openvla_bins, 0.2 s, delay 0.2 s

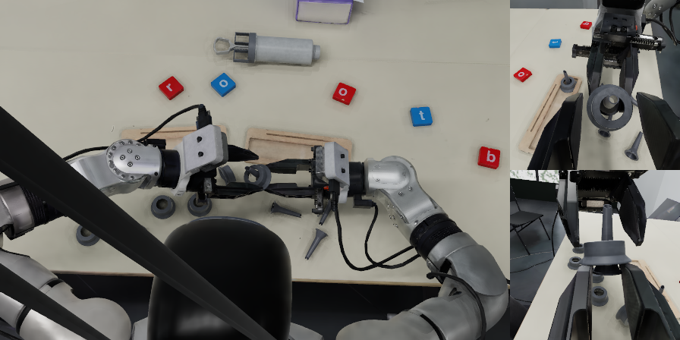R 17 11 883, -100 -1 3, 2 -95 30, 21. L -3 3 861, 93 6 37, 9 92 -37, 40. Camera 955, 0 -40 -91

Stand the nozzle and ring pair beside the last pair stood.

128 128 128 128 128 128 32 128 128 129 128 128 128 120
